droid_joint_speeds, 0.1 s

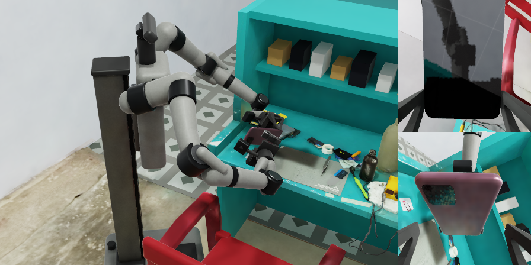R joints -21 64 -37 -95 -25 -70 1, 416 -128 258, 10 99 -7, 45 2 90, 89. L joints -42 20 -58 -53 -40 -68 17, 490 -39 217, 2 -100 0, -44 -1 -90, 78. Torso joints 601. Base. Camera 29 -1476 1248, 10 82 -56, 99 -12 0

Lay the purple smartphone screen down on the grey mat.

[0.00, -0.47, 0.01, 0.31, -0.03, -0.25, -0.10, 0.00, 0.00, 0.00, 0.00, -0.02, 0.00, 0.02, 0.01, 0.58, 0.000, 0.000, 0.000, 0.00]
